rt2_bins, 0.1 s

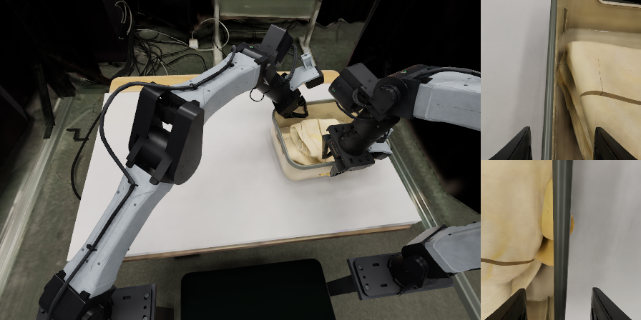R 239 -202 78, 6 9 -99, -99 -11 -7, 44. L 419 -174 81, 1 -75 -67, -99 -10 9, 45. Camera -31 75 563, 52 -11 -84, -12 -99 6

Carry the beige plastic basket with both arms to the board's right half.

0 128 128 130 128 127 128 138 128 130 131 128 128 129 137
